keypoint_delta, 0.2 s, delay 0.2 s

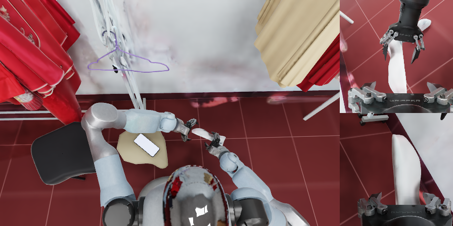R 256 1252 359, -19 72 67, 47 -53 70, 84. L 157 1155 362, 58 81 7, -45 40 -80, 103. Camera 1631, 0 92 39, 100 0 0

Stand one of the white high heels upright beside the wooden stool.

R498494501520477532480518474 L508506503497503496503499502
